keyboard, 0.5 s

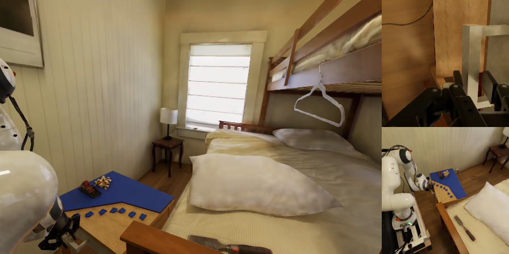R -461 648 508, 12 97 23, 46 -26 85, 30. Camera 538, 2 24 97, 100 -7 0

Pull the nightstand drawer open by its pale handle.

> d1 f5 w1 x1
